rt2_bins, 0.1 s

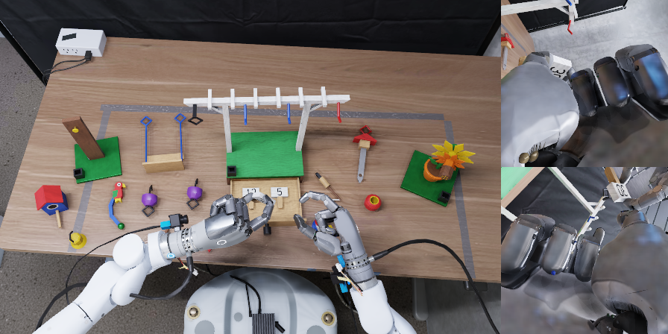R 369 -65 219, 28 96 4, -95 28 -11, 27, tips -46 -148 234, -43 -182 235, -20 -146 137, 1 -146 132, 19 -154 122. L 389 30 229, 89 -44 -10, -29 -74 60, 25, tips -33 153 231, -34 189 234, -8 146 136, 12 148 131, 31 153 121. Camera 26 25 1133, 43 2 -90, 5 -100 0

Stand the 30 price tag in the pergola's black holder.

0 128 130 128 128 128 128 184 128 128 128 128 128 128 128 128 128 128 128 128 128 128 128 128 128 128 128 128 128 255 128 128 128 128 128 128 128 128 128 128 128 128 128 128 128
